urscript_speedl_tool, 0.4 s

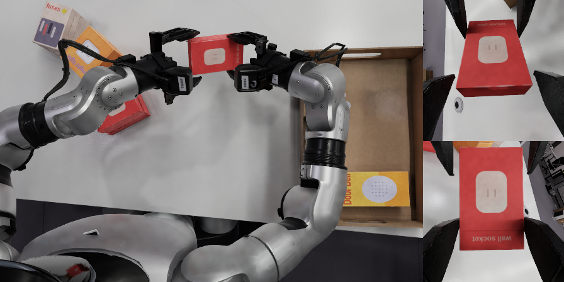R -47 622 192, -79 44 43, 7 -62 78, 58. L -107 609 187, 65 63 43, -9 62 -78, 77. Camera 740, -13 99 7, 99 13 0

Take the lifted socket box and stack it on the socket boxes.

speedl(in_tool([0.002, 0.000, 0.002, -0.02, -0.01, -0.01]), a=5) # right
rq_move(125) # right
speedl(in_tool([-0.001, -0.002, 0.000, 0.00, 0.00, 0.00]), a=5) # left
rq_move(0) # left
